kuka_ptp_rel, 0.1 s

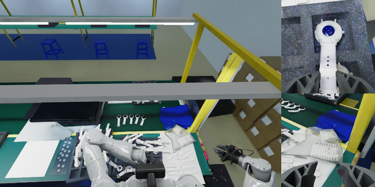R joints -146 -46 170 -101 33 26 78, 257 -511 273, 72 39 -57, 49 -87 3, 32. L joints -5 -62 38 -125 -71 38 1, 203 -38 45, -7 -37 -93, -98 19 0, 19. Camera -82 51 1178, 71 -3 -71, -3 -100 1

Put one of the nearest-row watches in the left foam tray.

R: GRIP(31.7)
L: PTP_REL {A1 -0.76, A2 0.32, A3 -0.60, A4 -0.62, A5 -0.75, A6 0.54, A7 -0.22}
L: GRIP(0.0)
